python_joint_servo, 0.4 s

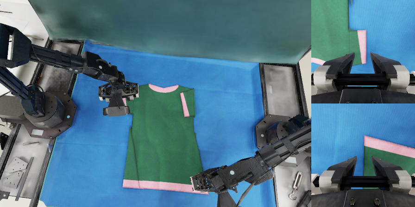R joints 34 10 28 0 52 -73, -187 -178 51, 0 0 -100, -28 96 0, 35. L joints 18 1 40 -1 47 97, 90 181 54, 0 -3 -100, -19 98 -3, 37. Camera -258 20 852, 40 3 -92, 11 -99 2
right.servo_j([0.591, 0.179, 0.492, 0.002, 0.904, -1.272])
right.gripper.move(0.035)
left.servo_j([0.311, 0.026, 0.696, -0.009, 0.821, 1.692])
left.gripper.move(0.037)

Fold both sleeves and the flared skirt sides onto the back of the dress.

right.servo_j([0.598, 0.212, 0.482, 0.004, 0.891, -1.253])
right.gripper.move(0.034)
left.servo_j([0.323, 0.057, 0.710, -0.004, 0.806, 1.707])
